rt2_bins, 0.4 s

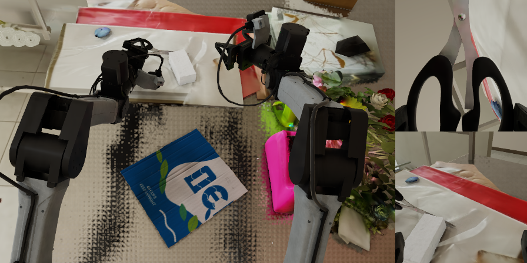R 645 -157 180, 76 61 -21, 63 -78 -1, 98. L 666 111 90, 97 -16 -17, -11 32 -94, 85. Camera 10 -3 714, 53 -9 -84, -1 -100 9

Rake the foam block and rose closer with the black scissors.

0 128 128 128 128 128 128 0 113 122 128 127 128 127 143
